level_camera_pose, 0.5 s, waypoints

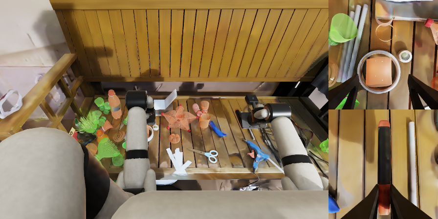R 371 596 489, -3 85 53, 100 2 1, 14. L -94 558 470, 0 90 44, 100 -2 5, 64. Base. Camera 657, 0 72 70, 100 0 0
R593649372497585553600502501014 L476640368500590544600498505064 B500500500

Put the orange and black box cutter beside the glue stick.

R593650372497585553600502501007 L475640367499590543600499505065
